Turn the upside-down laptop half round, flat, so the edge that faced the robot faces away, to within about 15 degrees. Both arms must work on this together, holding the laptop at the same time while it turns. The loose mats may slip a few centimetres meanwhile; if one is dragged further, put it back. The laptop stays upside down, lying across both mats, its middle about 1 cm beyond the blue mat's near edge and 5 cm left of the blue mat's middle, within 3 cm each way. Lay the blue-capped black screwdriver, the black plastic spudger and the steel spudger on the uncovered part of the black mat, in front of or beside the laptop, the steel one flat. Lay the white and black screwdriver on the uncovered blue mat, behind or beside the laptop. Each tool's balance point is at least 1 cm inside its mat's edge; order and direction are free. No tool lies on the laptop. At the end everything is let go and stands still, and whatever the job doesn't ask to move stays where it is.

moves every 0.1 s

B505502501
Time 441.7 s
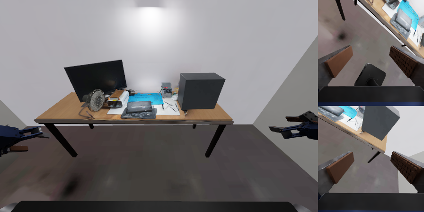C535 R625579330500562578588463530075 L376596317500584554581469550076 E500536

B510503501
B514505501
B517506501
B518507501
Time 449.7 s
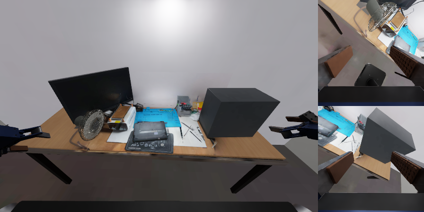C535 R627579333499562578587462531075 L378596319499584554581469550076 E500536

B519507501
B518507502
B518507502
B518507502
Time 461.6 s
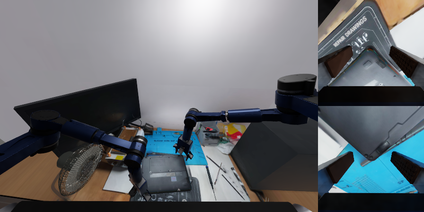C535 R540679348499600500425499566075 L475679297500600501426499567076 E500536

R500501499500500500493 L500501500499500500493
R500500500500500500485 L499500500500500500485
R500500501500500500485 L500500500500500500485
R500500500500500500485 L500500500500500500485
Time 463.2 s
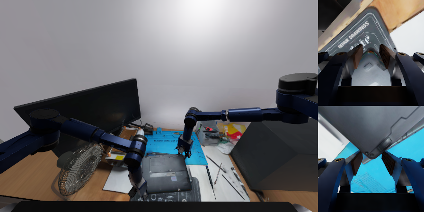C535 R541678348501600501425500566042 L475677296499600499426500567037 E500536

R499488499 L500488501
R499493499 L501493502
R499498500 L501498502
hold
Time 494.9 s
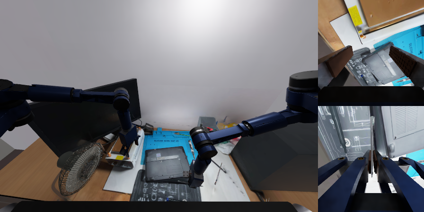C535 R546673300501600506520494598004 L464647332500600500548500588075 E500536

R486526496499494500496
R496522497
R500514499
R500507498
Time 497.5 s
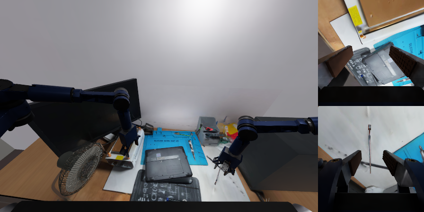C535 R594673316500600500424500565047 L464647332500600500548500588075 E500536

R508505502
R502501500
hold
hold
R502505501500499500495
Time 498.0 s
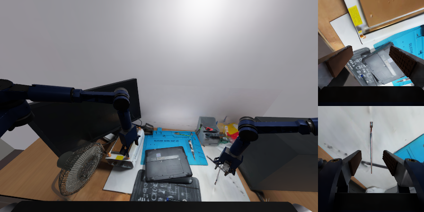C535 R596675316500600500424500565047 L464647332500600500548500588075 E500536

R504511502500498500495
R504516502500499500489
R504519502500499500489
R502517500500499500489
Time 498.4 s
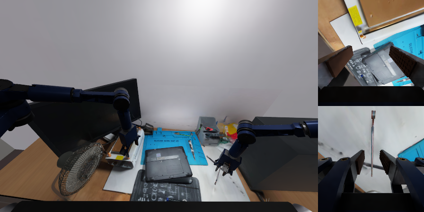C535 R598682317500600500423500563032 L464647332500600500548500588075 E500536

R500513499500500500495
R500507499
R500503499
R500501500500500500495
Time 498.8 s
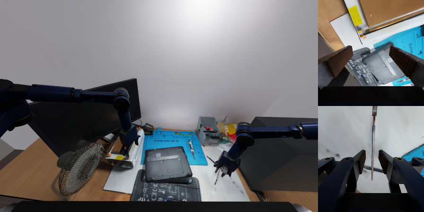C535 R598684317500600500423500563029 L464647332500600500548500588075 E500536

R500501500500500500495
R500500500500500500489
R500500500500500500489
R500500500500500500489
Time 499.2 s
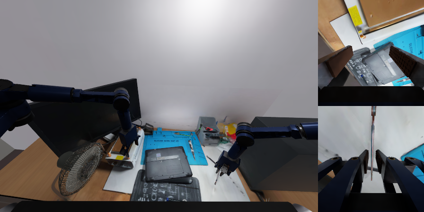C535 R598685317500600501423500563014 L464647332500600500548500588075 E500536

R500500500500500500492
R500500500500500500494
R500499500500500500495
R500500500500500500495
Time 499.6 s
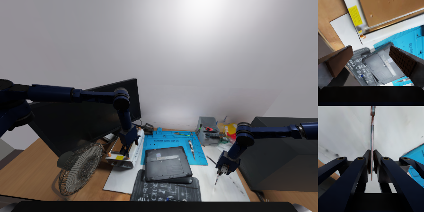C535 R598685317500600501423500563005 L464647332500600500548500588075 E500536

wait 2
R500500500500500500505
R500491500
R500482500
R500479501
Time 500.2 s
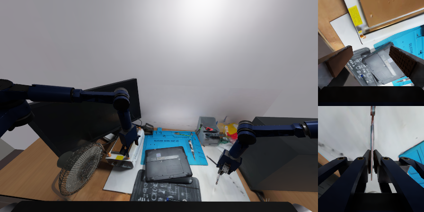C535 R598680317500600500423500563005 L464647332500600500548500588075 E500536

R500479501
R500488502
R501497501
hold
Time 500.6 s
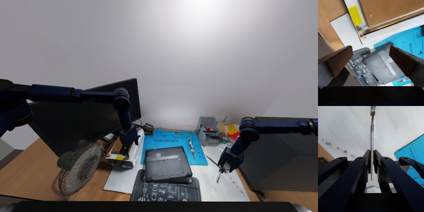C535 R598676317500600500423500564005 L464647332500600500548500588075 E500536

hold
hold
R497493499500501500500
R495487499500502500500
R480488493500510500500
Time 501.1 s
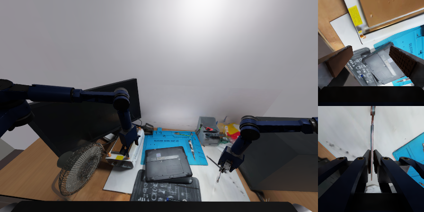C535 R596672316500600500426500568005 L464647332500600500548500588075 E500536

R465490486500517500500
R451495481500519501500
R444499479500523501500
R442499477500523500500
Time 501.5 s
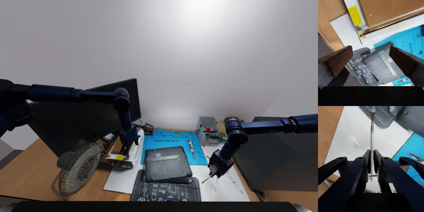C535 R575671308500600500455500589005 L464647332500600500548500588075 E500536

R441499476500522500500
R441500476500523501500
R442500475500523501500
R444501476500522500500
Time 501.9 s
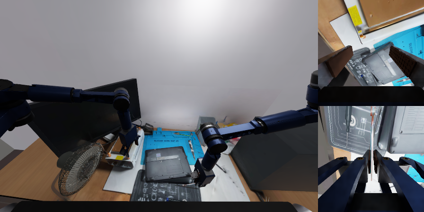C535 R554671300500600500488500599005 L464647332500600500548500588075 E500536

R444503477500522500500
R458515482500515500500
R473526487500509500500
R487526492499505500500
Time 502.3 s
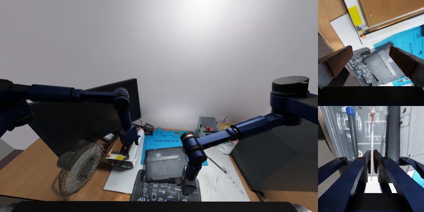C535 R535676294500600502514498599005 L464647332500600500548500588075 E500536

R496523496
R500514498
R500507498
R500503499
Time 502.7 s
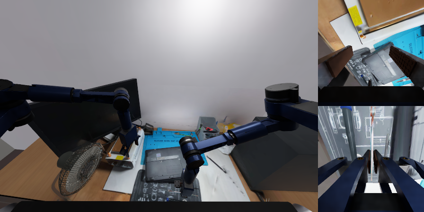C535 R535683293500600501515499599005 L464647332500600500548500588075 E500536

hold
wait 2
R500500500500500500516
R500500500500500500516
R500499500500500500512
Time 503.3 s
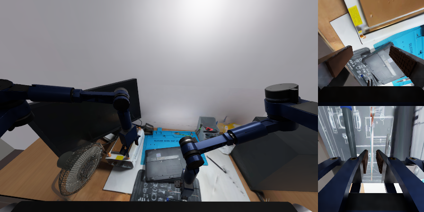C535 R535683293500600501515499599019 L464647332500600500548500588075 E500536

hold
R500492500
R500486500
R499472502501500500540
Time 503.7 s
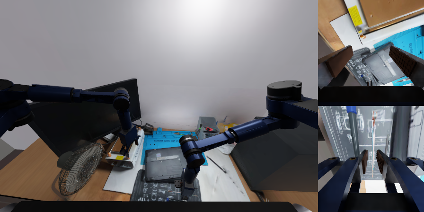C535 R535678292500600500515500599026 L464647332500600500548500588075 E500536

R498461503501500500540
R493454508501500501540
R489450511500500501525
R488453512501500500514
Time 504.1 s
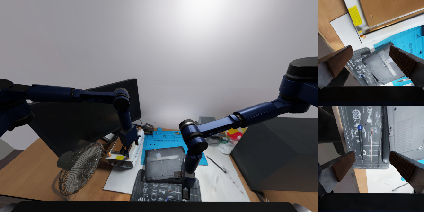C535 R532661293500600500515500599070 L464647332500600500548500588075 E500536

R488457512501500500505
R491470509
R494481506
R497491503
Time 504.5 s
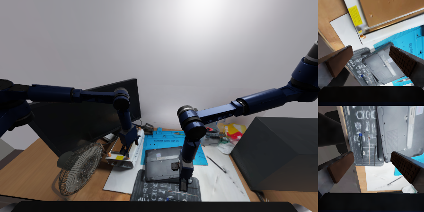C535 R528647297500600500515500599074 L464647332500600500548500588075 E500536

R499498502
hold
hold
hold
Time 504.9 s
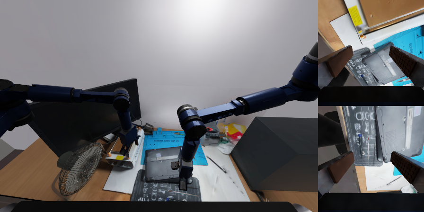C535 R528647298499600501515499599074 L464647332500600500548500588075 E500536

hold
hold
hold
hold
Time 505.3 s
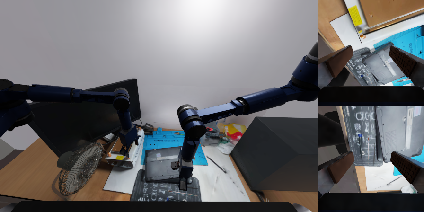C535 R528647298499600501515499599074 L464647332500600500548500588075 E500536

hold
hold
hold
hold
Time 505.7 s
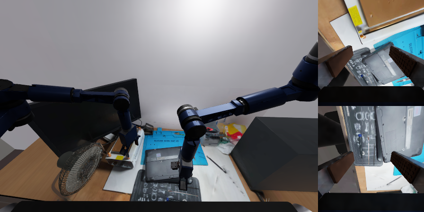C535 R528647298499600501515499599074 L464647332500600500548500588075 E500536

done
